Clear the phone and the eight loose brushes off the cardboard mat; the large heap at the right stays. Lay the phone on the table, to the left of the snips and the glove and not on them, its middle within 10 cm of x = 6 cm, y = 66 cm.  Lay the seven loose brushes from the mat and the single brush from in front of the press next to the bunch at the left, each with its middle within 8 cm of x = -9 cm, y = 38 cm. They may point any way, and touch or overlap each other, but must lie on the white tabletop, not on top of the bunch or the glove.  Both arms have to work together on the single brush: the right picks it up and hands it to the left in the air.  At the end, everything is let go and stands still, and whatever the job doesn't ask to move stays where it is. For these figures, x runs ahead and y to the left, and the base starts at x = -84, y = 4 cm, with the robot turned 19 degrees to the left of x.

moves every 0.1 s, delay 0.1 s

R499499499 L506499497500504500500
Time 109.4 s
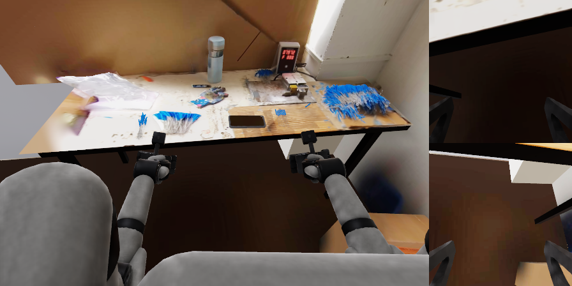C546 R587659381513568572598479502089e575605264 L446661380488568572598520498089e455605265

R500499497 L512495497500508500500
R497496496498500501500 L524495491498514499500
R496496493497501501500 L532495487497518498500
R493493492496500502500 L533494486497519498500
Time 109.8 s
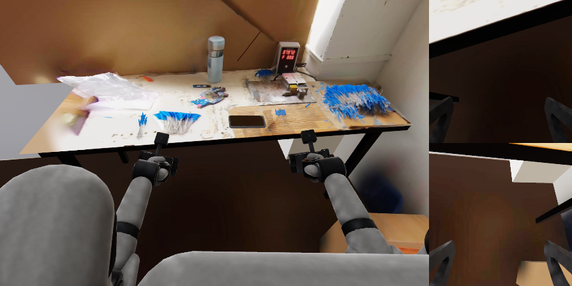C546 R586658380513569571598480502089e575605264 L451659378497569572597519485089e451605262

R492493489495500502500 L531495484497519498500
R489492489495500502495e494504494 L532495485497520498500
R487492488495500502495e493505494 L532495484497520498500
R485492487495501504495 L532493485498520498500
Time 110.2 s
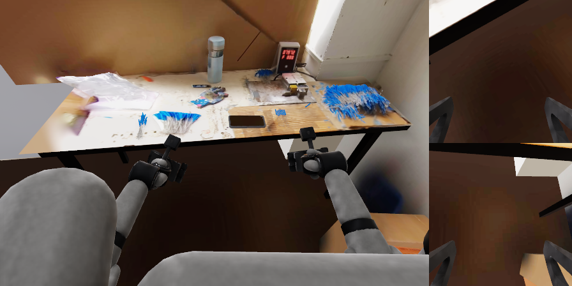C546 R582654377511573567598483502086e574606263 L463657371518572567590516459089e443602258

R486490488495501503500 L532491487499520498500
R486490488495500503500 L533492487498520498500
R487490488495500503500 L533491487498520498500
R486491487495500503495 L532487489500520498500
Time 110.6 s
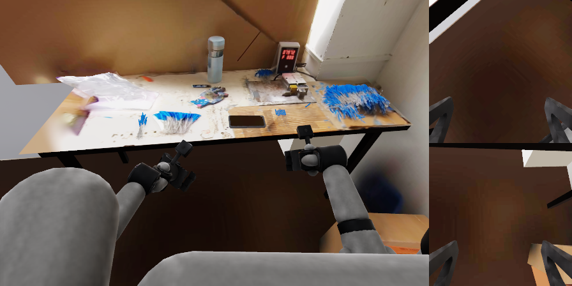C546 R576650372507578562599488503083e572607262 L475657364536575555576510436089e436598257

R486490488495500502495 L531488488500520499500
R485490488495500503495 L532490486499520499500
R485490488496501503500 L531490488499520499500
R486490488496501503500 L530488489499520499500
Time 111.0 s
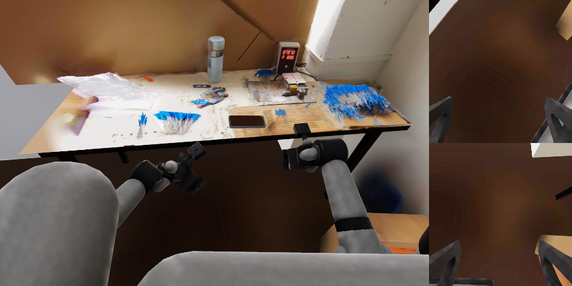C546 R570645368504582557600493503077e570607262 L487654358552575541557506418089e431593259

R485491487495500503500 L530489488499520499500
R487491488495500502495 L530490488499519499500
R488491490496500502495 L528492488499518499500
R493494494497500501500 L518495493499512499500
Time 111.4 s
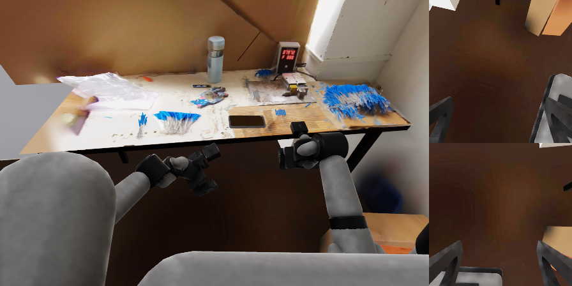C546 R565642364501585552600498502073e566608262 L499650352562574524533503406089e430589264

R496496496 L515495495500510499500
R497498496498500500500 L516495494500510499500
R496497496 L518495493500510499500
R497498496 L514495496500508500500
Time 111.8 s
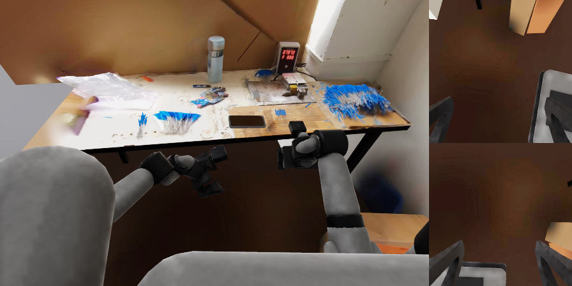C546 R563640362499587550600500502071e565608263 L504649349566574514521501402089e430588266

R498497497 L512496497500507500500
R499499497 L508497499500505500500
R499500497498500500500 L507497498501505499500
R499500497 L509498497500505499500
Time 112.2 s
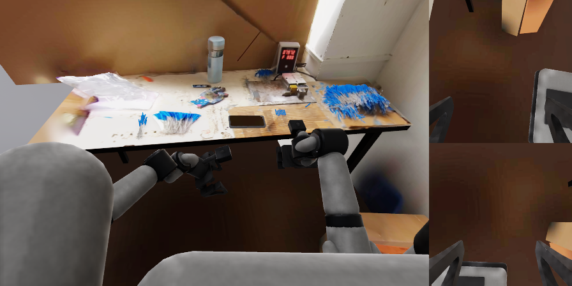C546 R562639362499587550600500502071e564608263 L507648348567574510514500401089e431587268

R499500498 L510498496500506500500
R500500497 L510498496500506500500
R500500497 L508496498501505500500
L505497499
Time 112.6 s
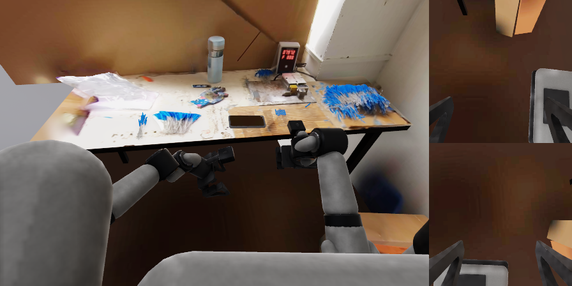C546 R561639361499587549600501502071e563608263 L510647346568573505509499400089e431587269

L504498500
L504499500
L504499499
L504499499
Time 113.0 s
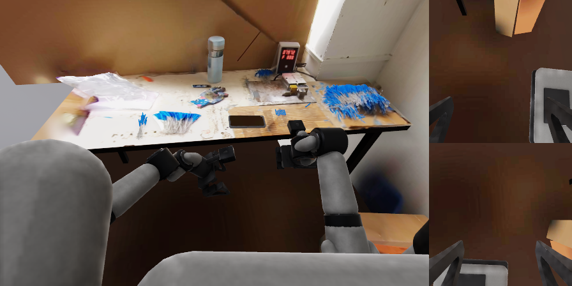C546 R561639361499587549600500502071e563608263 L510647346568574505508499400089e431587270

L503499500
L502499500
hold
hold
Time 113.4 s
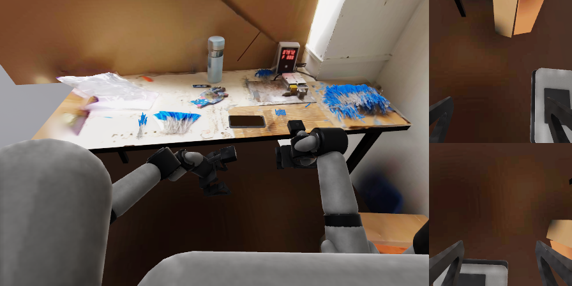C546 R561639361499587549600500502071e563608263 L511647346568573505507500400089e432587270

hold
B505500499
B510500498
B515499498
B518499497
B519499497
B519499497
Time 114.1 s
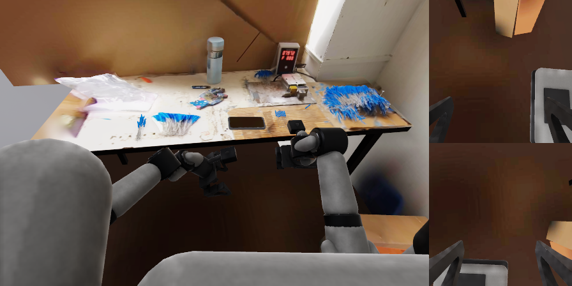C546 R562638361499587549600500503071e565608263 L512646346568573505507500400089e433586270

B519499497
B519499498
B519499498
B519499497
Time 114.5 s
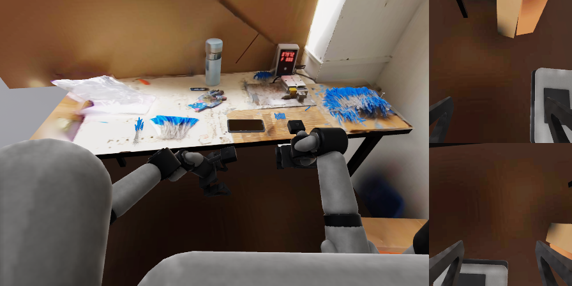C546 R563639368498587549600500503071e566609270 L513647352568573505507500400089e434587276

B519499497
B519499497
B519499497
B520498498
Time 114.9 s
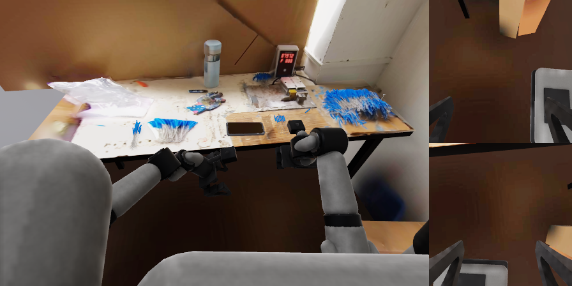C546 R561639364499587549600500503071e564608266 L511647349568573505507500400089e432587273

B520498498
B520498497
B519499497
B519499497
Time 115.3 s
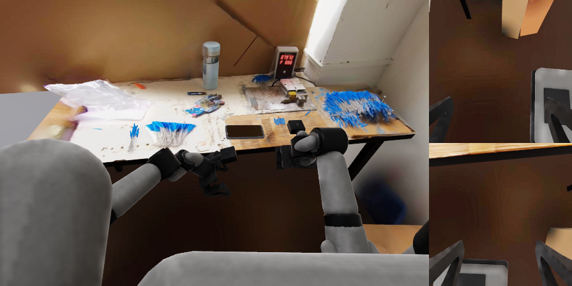C546 R560637361499587549600500502071e561606263 L509645347568573504506500400089e429585271

B519499497
B519499498
B519499498
B519499497
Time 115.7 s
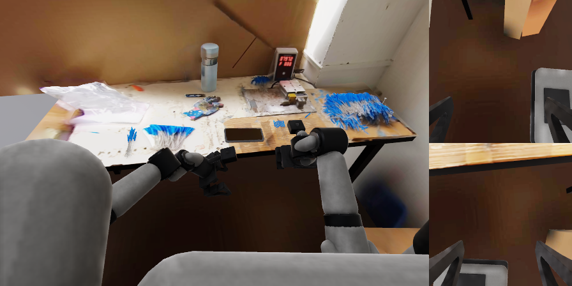C546 R562635362498587549600500503071e565605264 L512644347568573505507500400089e433584270

B519498497
B519498497
B520498498
B520499498
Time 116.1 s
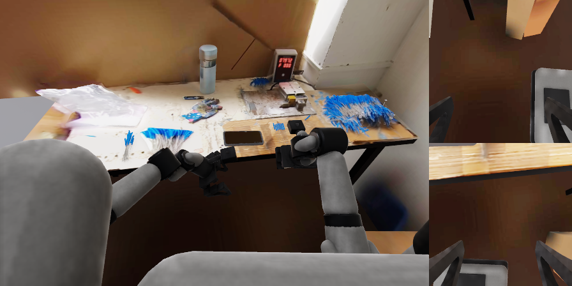C546 R561639364498587549600500503071e565608266 L511647348568573505507500400089e433587271

B520499498
B519499497
B519499497
B519499497
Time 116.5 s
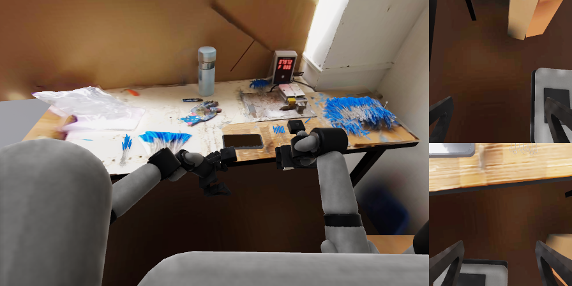C545 R562636364498587549600500503071e565606266 L512644349568573505507500400089e433584272

B519499497
B519498497
B519498497
B519498498
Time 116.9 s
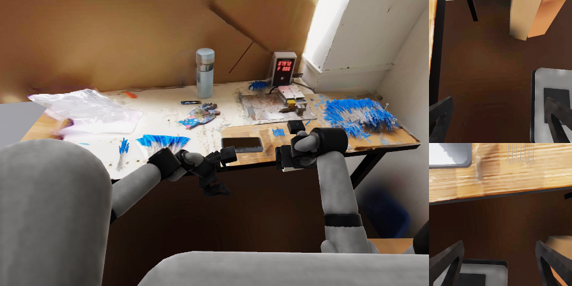C546 R559635362499587549600500502071e561604264 L508643347568573504507500400089e429583271

B519499498
B520499497
B520499497
B520499497
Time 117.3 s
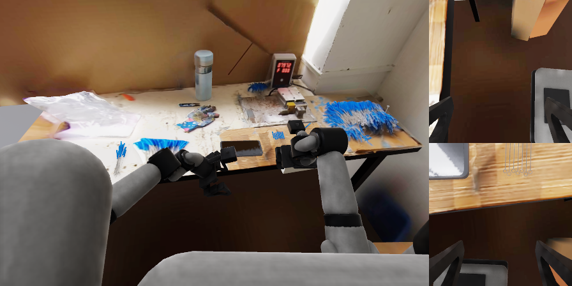C546 R561638364498587549600500503071e564607266 L511646349568573505507500400089e432586272

B519499498
B519499498
B519499497
B519498497
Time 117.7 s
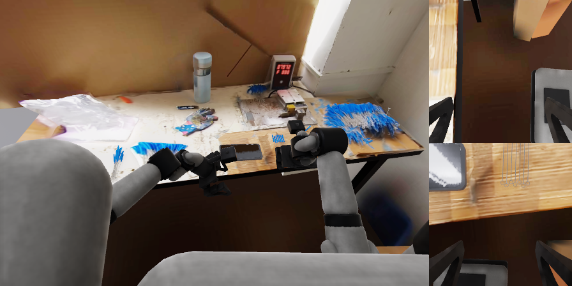C545 R560637363499587549600500502071e562607265 L510645349568573504506500400089e430585273

B519498497
B519498497
B519499498
B520499498
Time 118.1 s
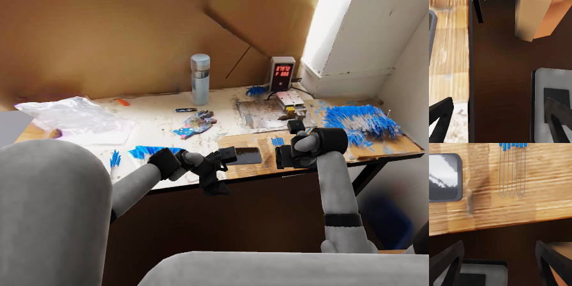C546 R558641365499587549600500503071e561610267 L508649350568573505507500400089e429589273

B520499497
B520499497
B519499497
B519499497
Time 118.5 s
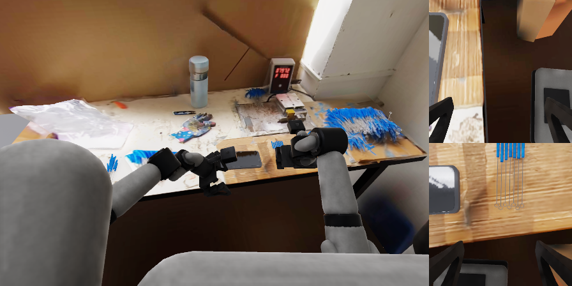C545 R559636367499587549600500502071e561605269 L509644353568573504506500400089e429584277

B519499498
B519499498
B519498497
B519498497
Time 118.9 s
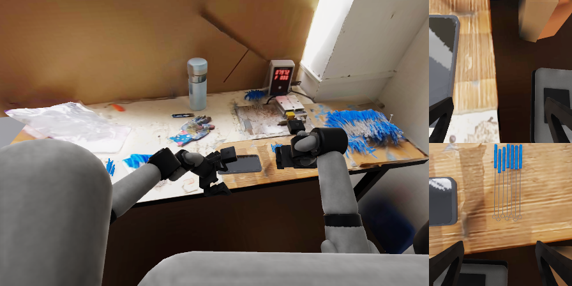C546 R561637362499587549600500502071e563607264 L511646348568573504506500400089e431586272

B519498497
B519499498
B520499498
B520499497
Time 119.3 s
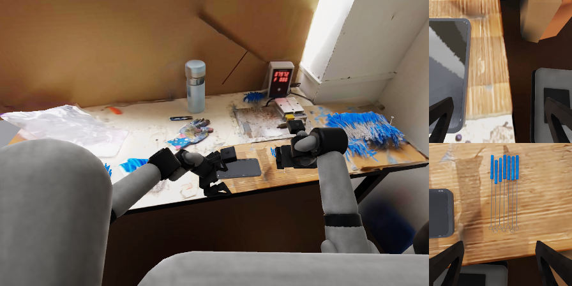C546 R561638365499587549600500502071e563607267 L511646350568573504506500400089e431586275

B520499497
B519499497
B519499497
B519499498
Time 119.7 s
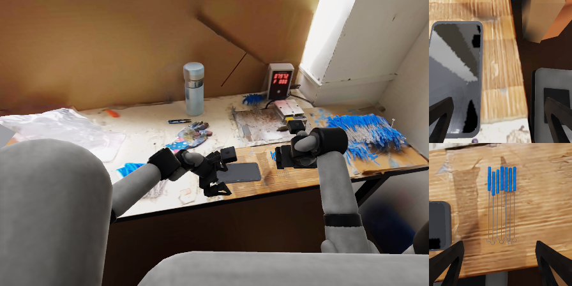C545 R560637364499587549600500502071e563606267 L510645350568573504506500400089e431585274

B519499498
B519498497
B519498497
B519498497
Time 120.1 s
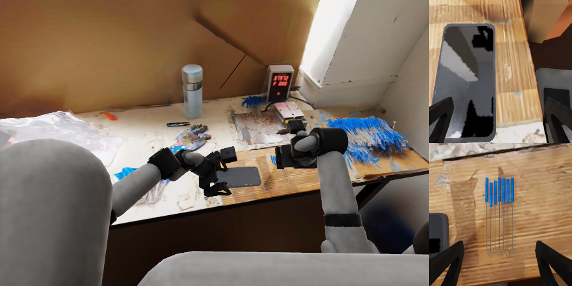C545 R563635362498587549600500503071e566604264 L513643346568573505508500400089e434583269

B519499497
B520499497
B520499498
B520499498
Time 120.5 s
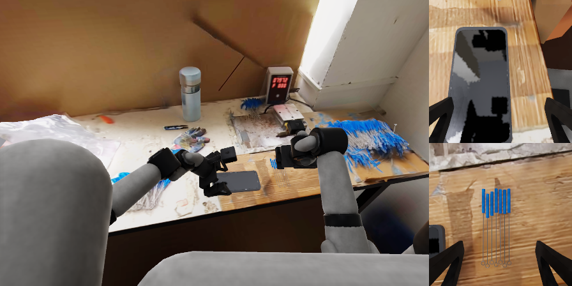C546 R561636363499587549600500502071e563606265 L511644348568573504506500400089e432584272

B520499498
B519499497
B519499497
B514499498
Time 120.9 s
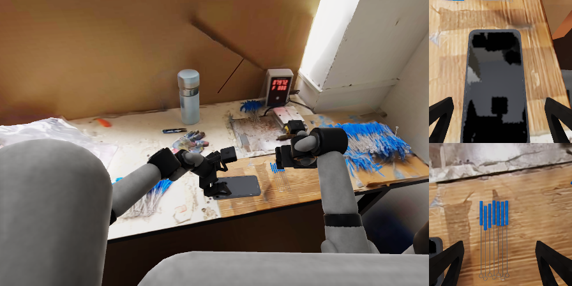C545 R564639367499587549600500502071e566608269 L514647353568573504506500400089e434587277

B509499499
hold
hold
hold
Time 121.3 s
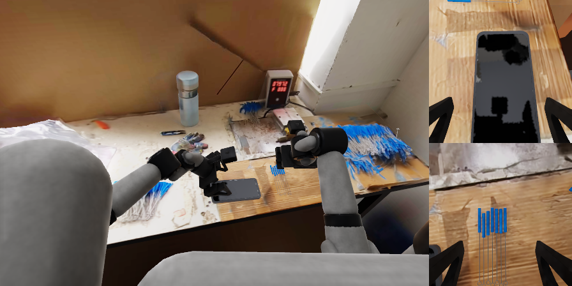C545 R561638365498587549600500503071e564608267 L511646350568573505507500400089e432586273

hold
L501503499500499500500
L503507497500498500500
L504509498
L506510497
L506510498499498499500
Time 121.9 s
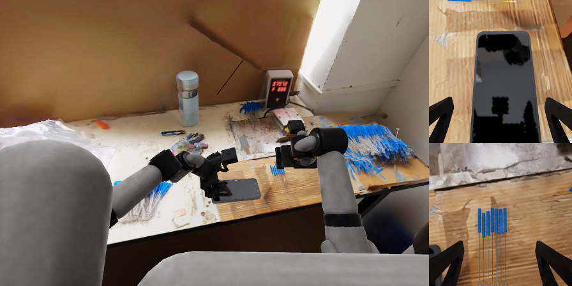C545 R561638365498587549600500503071e564608267 L512648350568573506508500400089e433587273

L504509499
L504507499
L504506500
L506506501
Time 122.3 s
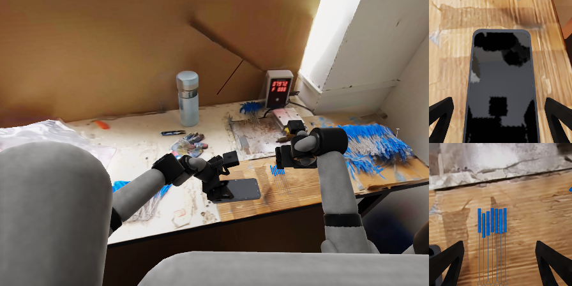C545 R561638365498587549600500503071e564608267 L513650349568573506510499400089e435589272

L505505500
L503502500
hold
hold
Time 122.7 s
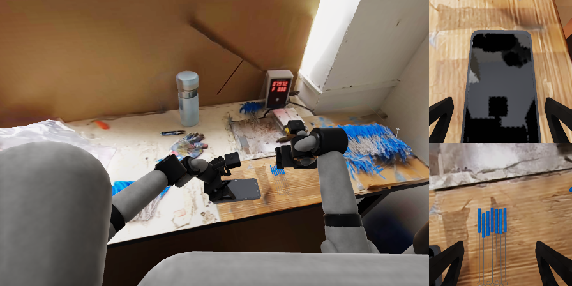C545 R561638365498587549600500503071e564608267 L514651349568573506510499400089e436589273

hold
L504504500
L507507499
L509509498
L509510500
L507508501
